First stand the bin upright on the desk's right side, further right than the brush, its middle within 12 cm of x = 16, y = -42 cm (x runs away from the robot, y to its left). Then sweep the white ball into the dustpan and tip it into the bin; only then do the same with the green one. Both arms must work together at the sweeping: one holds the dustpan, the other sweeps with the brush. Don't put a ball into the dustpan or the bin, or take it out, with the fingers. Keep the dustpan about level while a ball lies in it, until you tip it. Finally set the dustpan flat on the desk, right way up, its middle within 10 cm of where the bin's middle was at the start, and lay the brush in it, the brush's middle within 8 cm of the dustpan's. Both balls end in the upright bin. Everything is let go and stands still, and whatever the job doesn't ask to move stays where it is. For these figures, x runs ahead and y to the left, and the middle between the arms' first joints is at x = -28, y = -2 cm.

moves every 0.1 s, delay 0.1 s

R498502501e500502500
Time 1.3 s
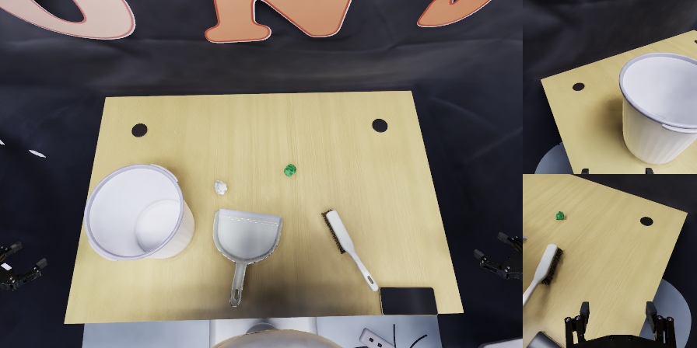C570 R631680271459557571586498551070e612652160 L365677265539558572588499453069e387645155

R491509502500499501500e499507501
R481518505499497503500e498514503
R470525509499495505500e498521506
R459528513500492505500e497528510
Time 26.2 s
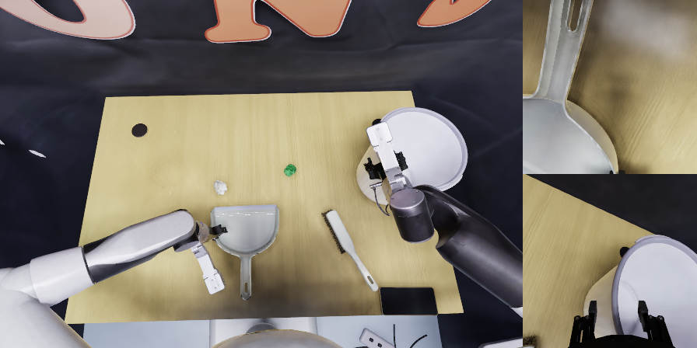C570 R575677325515566573589459519051e625626225 L461737283515599507411517457002e385646243

R494486492497499502500 L501499501500495500499
R493483492497499502500 L502499499500495500499
R493483492497499501500 L502498500500495499499
R494484494498499501500 L502498499500496499499e501493503
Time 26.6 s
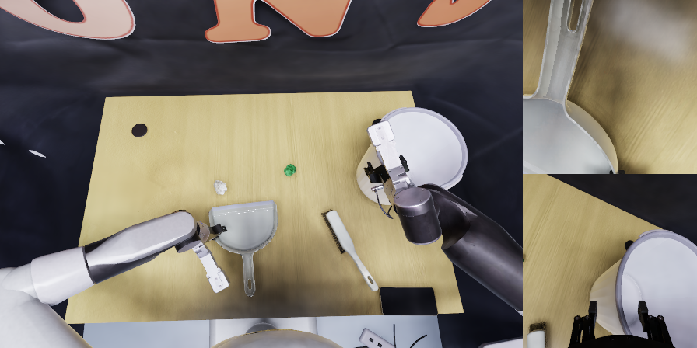C570 R573675321513572569590462523051e625625225 L461738283514599509415517451002e386646243

R494485495499499501500 L501498500500496500499e501492504
R495486495499500501500 L501498501501497500499
R495488497 L501498501
R496489498500499501500 L501499500500497500499
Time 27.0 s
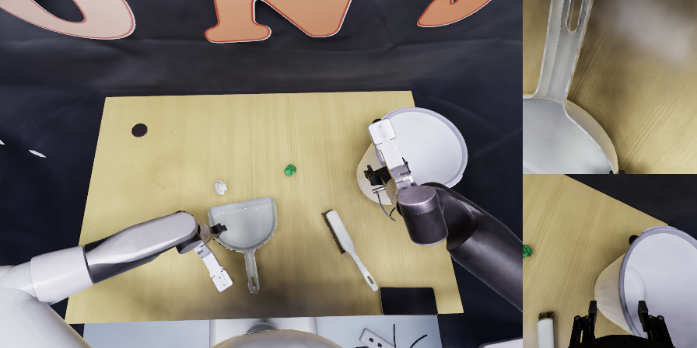C570 R572672318512575566590464524051e624624225 L461737284514598510418517446002e386644243

R496490497498499501500 L501499500500495500499
R496489497e498489498 L502499499500495500499
R496489498500499501500e498488498 L502499499500496500499
R496488498 L502499499499496500499e502495503
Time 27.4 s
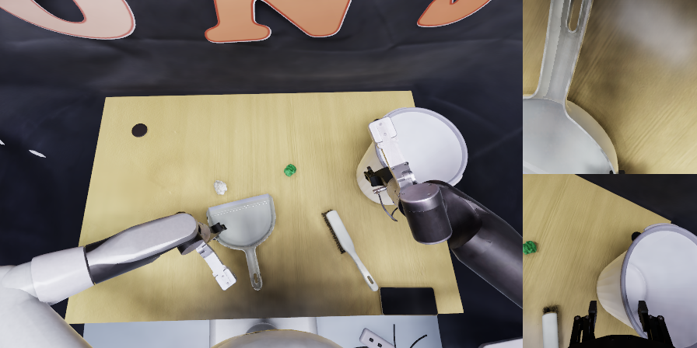C570 R571670317511577563590466526051e624622225 L461737284513599511421517440002e386644244

R497489498500500501500 L502498500499496499499e502494503
R497492498 L501498502501497500499
R497492498500499500500 L500499502501497500499
R497494498e498489498
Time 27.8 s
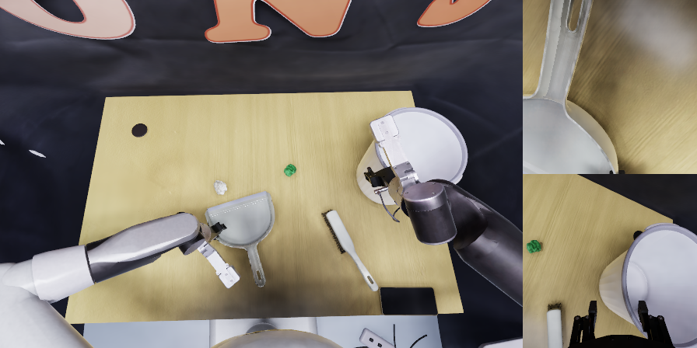C570 R570668315510578562591467527051e624619224 L461737284513599511425517436002e386644244

R498494500e498488498 L502499500500493500499
R498491501501500500500 L502499501500485500499
R497493500 L503501499500491499499
R499494501 L502503499
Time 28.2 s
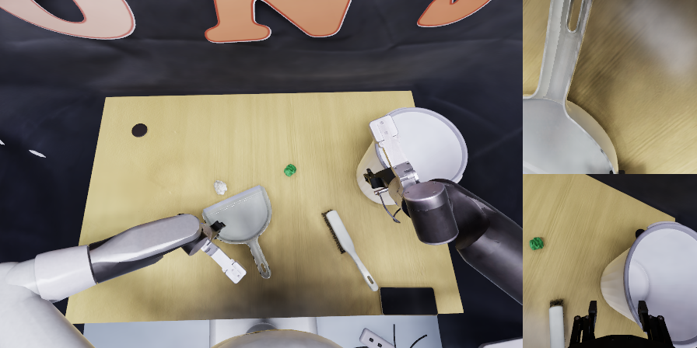C570 R570667314510579561591468528051e623617223 L461738284511599513434517427002e387644245

R499495501 L501503499500499500499
R498496501 L500504500e502497503
R498496501 L501504500
R498496500 L500503502
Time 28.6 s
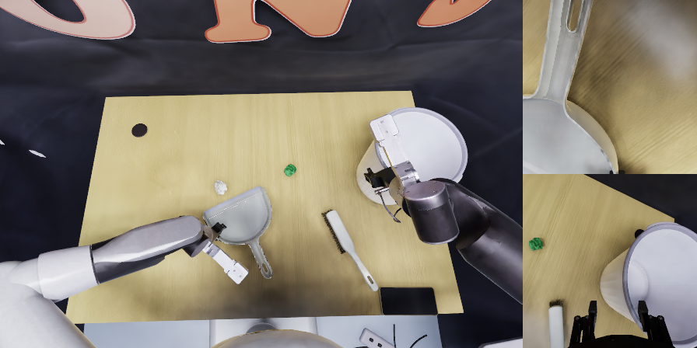C570 R570667315510579561591468528051e623616223 L462739284511599513435517426002e387645245

R499497500 L500502502
R499498500
hold
hold
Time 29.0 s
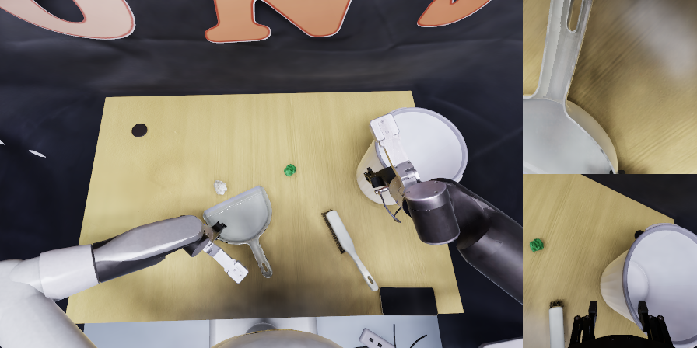C570 R569666315509579561591468528051e623616223 L462740284511599513435517426002e388645246

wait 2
L500500500500499500540
L500500500500499500540
L500500499500500500540
L500500500500500500522
L500500500500500500510
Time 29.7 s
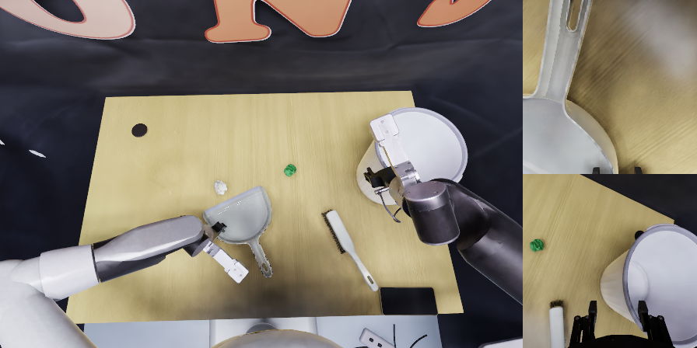C570 R569666315509579561591468528051e623616223 L461740284511599513436517425046e388645246

hold
hold
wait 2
L499491499
L498482497
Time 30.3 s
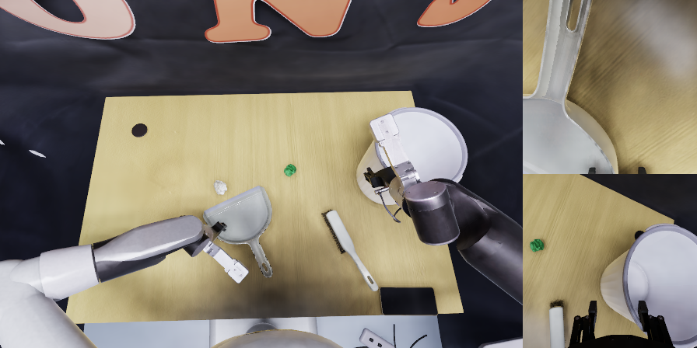C570 R569666315509578561591468528051e623616223 L461740284511599513436517425052e387644245

L495468498
L492460499
L488459502
L486461502
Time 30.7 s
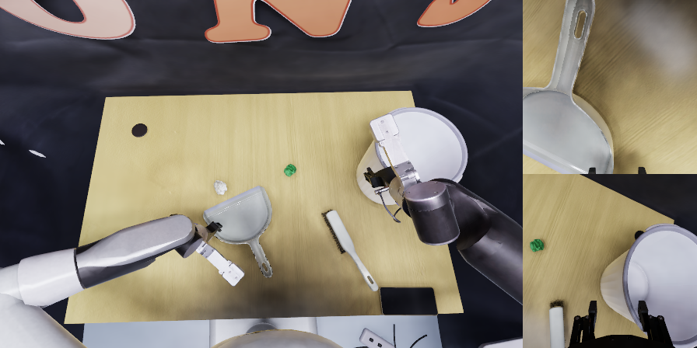C570 R569666315509578561591468528051e623616223 L459728282511599512435516425052e384639242

L488470503
L491478503e494483491
L496488501e497487496
L498495502
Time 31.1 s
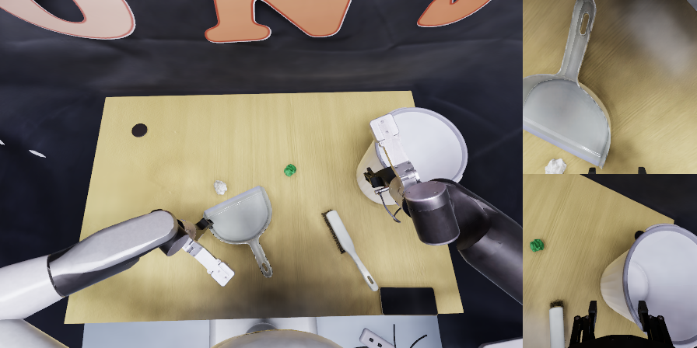C570 R569666315509578561591468528051e623616223 L454717283511599513436517425052e380634237

hold
hold
R497514498496500501500e498499504
R489549489487498503500e495497513
R481589475476497505500e490497524
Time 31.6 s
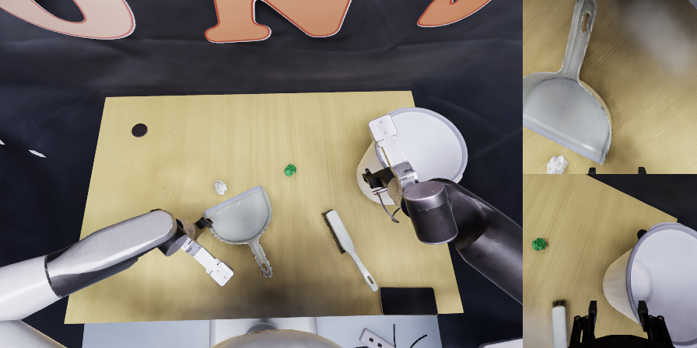C570 R568671314507581558591471529051e622616225 L454717282511599513436517425052e380633236

R479612458469498506500e487499533
R482613445468499506500e485504535
R488595443473499505500e487507530
R494561458482499503500e491506520
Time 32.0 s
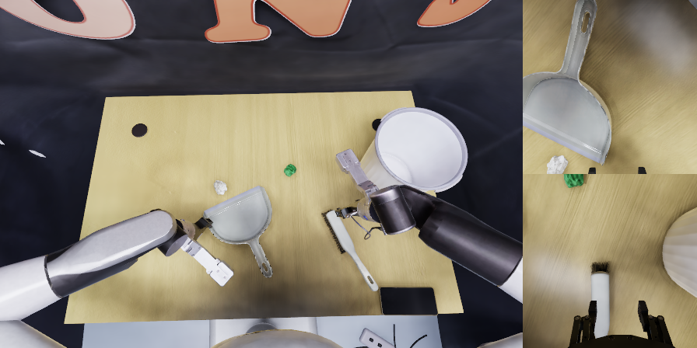C570 R559711297496597523592494539051e618616236 L454717282511599513436517425052e380633236

R500526480492500500500e495503510
R502507496
R501502499
R501502499
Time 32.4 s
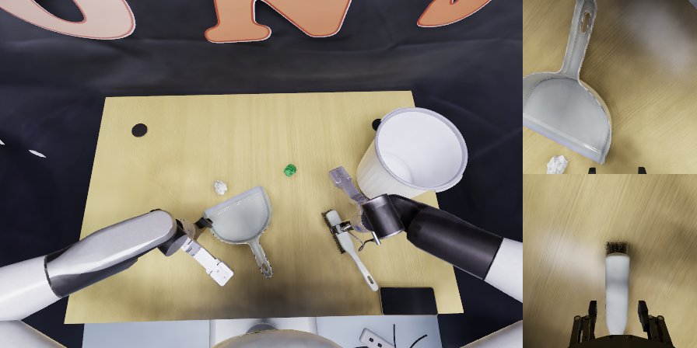C570 R558722290495599512592500540051e616617240 L454717282511599513436517425052e380633236

hold
hold
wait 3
R499506500500500500511
R499512501500500500511
